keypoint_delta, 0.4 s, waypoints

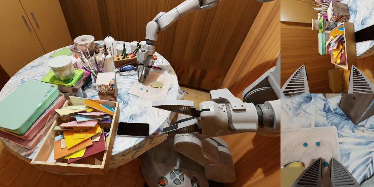R 10 642 774, -21 90 -38, -89 -1 46, 24. L 65 378 271, -92 33 20, 32 94 -9, 119. Camera 668, 0 70 71, 100 0 0

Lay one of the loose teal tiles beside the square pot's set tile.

R502503501506501499498501503
